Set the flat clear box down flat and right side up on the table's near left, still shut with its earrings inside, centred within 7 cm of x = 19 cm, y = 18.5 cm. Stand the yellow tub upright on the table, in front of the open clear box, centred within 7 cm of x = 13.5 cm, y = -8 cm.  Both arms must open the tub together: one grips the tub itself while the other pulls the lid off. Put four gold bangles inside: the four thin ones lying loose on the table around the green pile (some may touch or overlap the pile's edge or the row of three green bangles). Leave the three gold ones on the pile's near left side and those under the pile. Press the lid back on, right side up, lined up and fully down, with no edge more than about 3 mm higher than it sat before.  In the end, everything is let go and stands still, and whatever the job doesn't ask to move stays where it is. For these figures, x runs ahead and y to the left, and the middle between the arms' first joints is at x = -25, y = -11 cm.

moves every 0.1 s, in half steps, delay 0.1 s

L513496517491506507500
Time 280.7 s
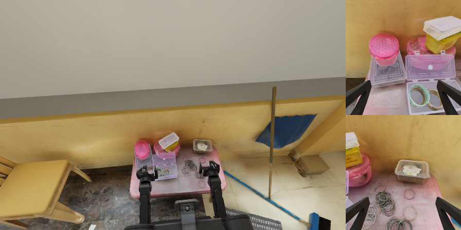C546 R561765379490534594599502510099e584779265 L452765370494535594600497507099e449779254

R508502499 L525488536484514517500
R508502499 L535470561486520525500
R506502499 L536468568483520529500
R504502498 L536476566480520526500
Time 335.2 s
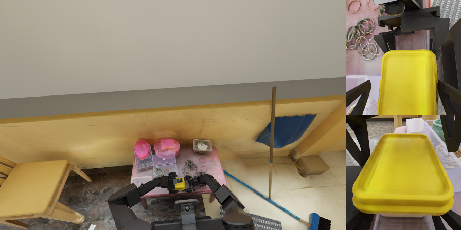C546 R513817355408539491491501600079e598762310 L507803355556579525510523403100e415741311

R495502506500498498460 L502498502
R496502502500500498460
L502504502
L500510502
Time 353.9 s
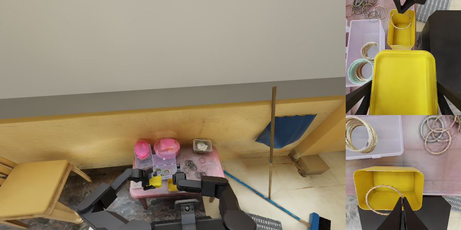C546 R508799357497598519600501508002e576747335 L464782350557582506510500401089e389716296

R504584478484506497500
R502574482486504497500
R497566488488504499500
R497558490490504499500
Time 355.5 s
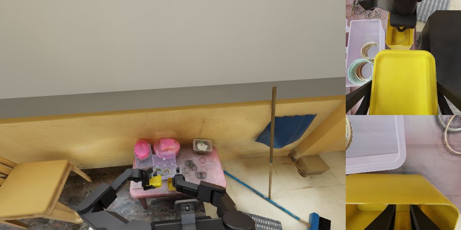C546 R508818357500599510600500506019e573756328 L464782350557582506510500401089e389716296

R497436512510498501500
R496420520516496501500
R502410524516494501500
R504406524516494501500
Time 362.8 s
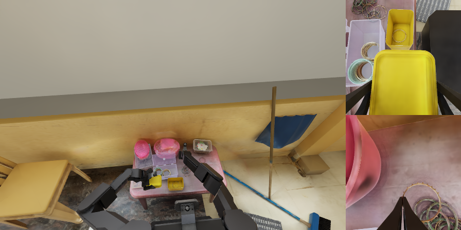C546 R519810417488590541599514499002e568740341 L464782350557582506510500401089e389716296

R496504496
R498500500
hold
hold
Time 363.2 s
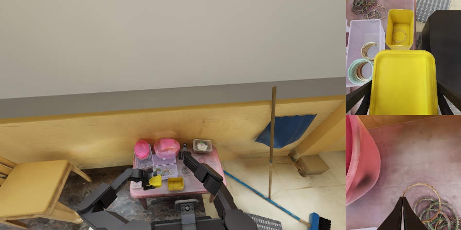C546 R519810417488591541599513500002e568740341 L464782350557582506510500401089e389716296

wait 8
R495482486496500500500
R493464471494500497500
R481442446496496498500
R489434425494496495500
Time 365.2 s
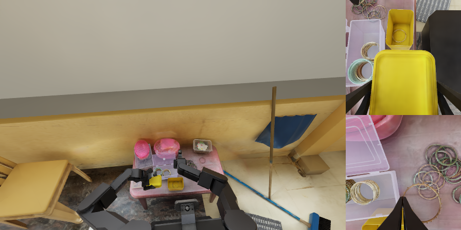C546 R509795386494596529600505502002e575742339 L464782350557582506510500401089e389716296

R482502450494496497500e491512491
R475504440492500499500
R466504427492496497500
R473504447494494499500
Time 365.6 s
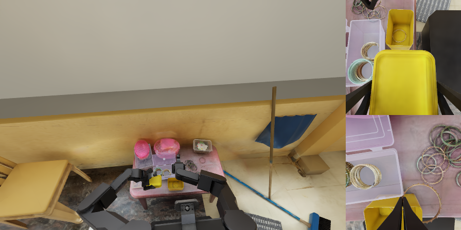C546 R506796375497597525600503502002e573744338 L464782350557582506510500401089e389716296

R476504450496496500500
R483504442494500497500
R473508425490496495500
R473504445494494497500
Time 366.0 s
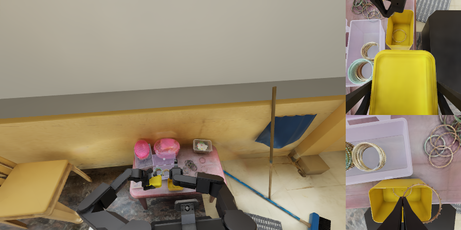C546 R502797363499598520600501502002e569744338 L464782350557582506510500401089e389716296

R483526466496496500500
R494548475494500499500
R500568476488502497500e493536471
R503568494490504497500e492530473
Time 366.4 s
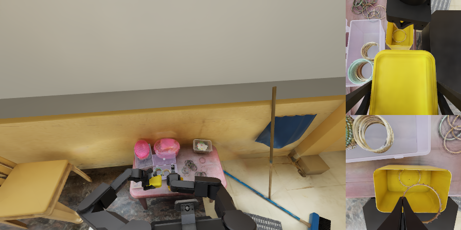C546 R498803355499599517600500507002e565748335 L464782350557582506510500401089e389716296

R509556513492508499500
R511558511492508499500
R509554507490506497500
R507546511490506497500
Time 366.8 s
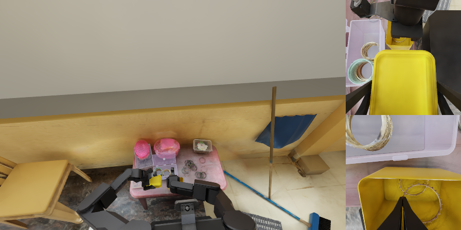C546 R498813355499599514600500508002e564753330 L464782350557582506510500401089e389716296

R507526513494508499500
R511514507496508500500
R508508501496504500519
R508506503498504500519
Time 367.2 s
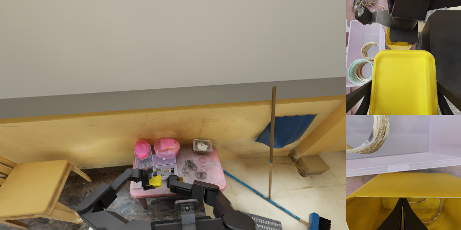C546 R497817356499599512600500507005e563755329 L464782350557582506510500401089e389716296

R508504505498504500512
R508504503
R508506503
R508504503
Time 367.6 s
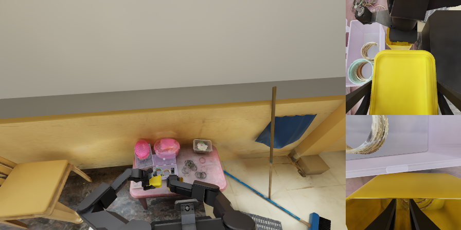C546 R498817356499599512600500506019e563755329 L464782350557582506510500401089e389716296

R504502500
R502480504502500500500
R499458508504500500500
R497434514510498501500
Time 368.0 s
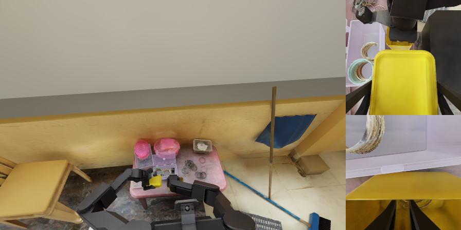C546 R498817355500600509600500504019e563754329 L464782350557582506510500401089e389716296

R494418522514496501500
R500406524516494501500
R506402521516492501500
R534430529512490501500
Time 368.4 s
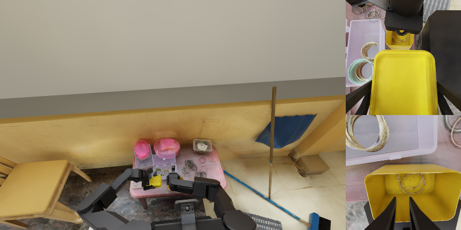C546 R499804356500599512600500503019e565749334 L464782350557582506510500401089e389716296

R555458537508488501500
R571482535502492498500
R571482539502494498507
R560476544502494502507
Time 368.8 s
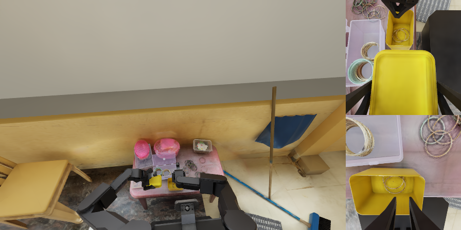C546 R510800360500599513600498508020e576743338 L464782350557582506510500401089e389716296

R564474548502494502505
R570478550502494502505e569458510
R570478548504494500500e567454512
R571472555508494499500
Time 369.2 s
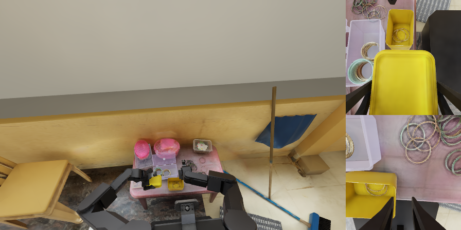C546 R522800366499600509599500513027e588739338 L464782350557582506510500401089e389716296

R566482548504494498500
R566488542500494500500
R570486548
R577490555504500498505
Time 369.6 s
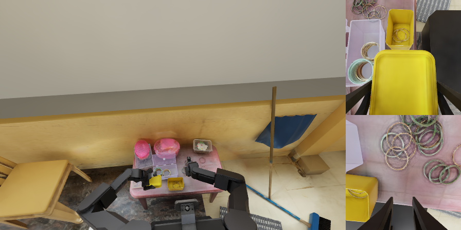C546 R534799372498600509598501519028e599735337 L464782350557582506510500401089e389716296

R577496555502498498505e546462498
R576500553e540464500
R579502557505498494500
R578510549
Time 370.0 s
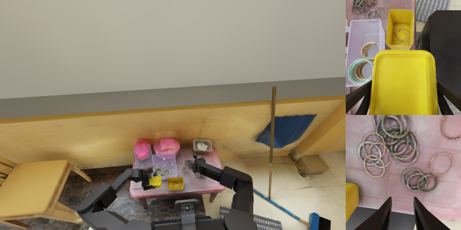C546 R547801379496600508597502522032e608730335 L464782350557582506510500401089e389716296

R576514547500500496500
R574516545
R570514544502502496500
R559508539
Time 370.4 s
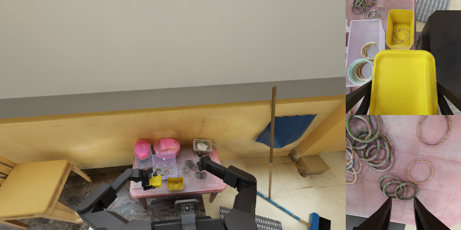C546 R559806385498600507597501525032e612728334 L464782350557582506510500401089e389716296

R547504532502502498500
R534498527
R530494527
R526494524502500500500
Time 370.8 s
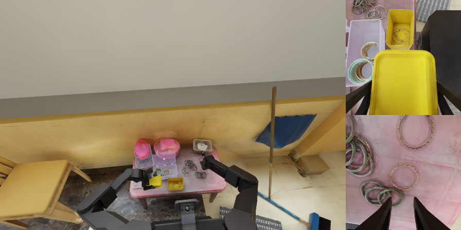C546 R566810388498600506597500526032e613728333 L464782350557582506510500401089e389716296

R526492524
R526490524
R522488524
R520488524
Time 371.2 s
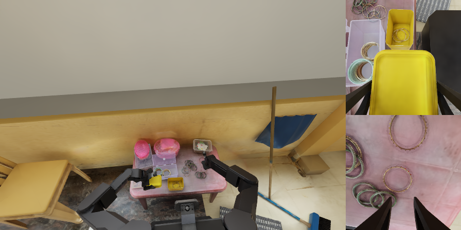C546 R569811390498600505596501526032e613728333 L464782350557582506510500401089e389716296

R520488524
R518486524504500498500
R514484521
R508482519e502498500
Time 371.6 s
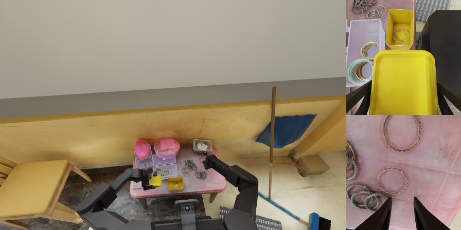C546 R571812391498600505596501527032e613728333 L464782350557582506510500401089e389716296

R506482519e504498498
R505486516
R504496504
R504496502
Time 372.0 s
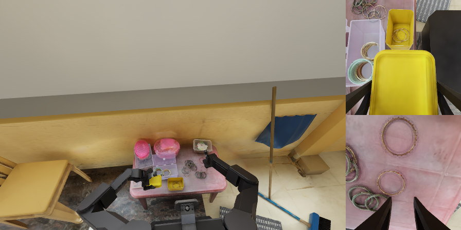C546 R572811393498600506597501526032e614728333 L464782350557582506510500401089e389716296

R504496504
R504496504
R504498502
R502498502
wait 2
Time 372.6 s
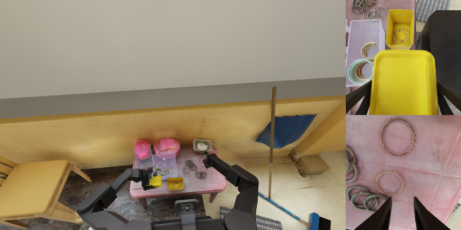C546 R572810393498600507596500526032e613728333 L464782350557582506510500401089e389716296

hold
R500518502
R500538502
R502554498
R491562489
R490554479
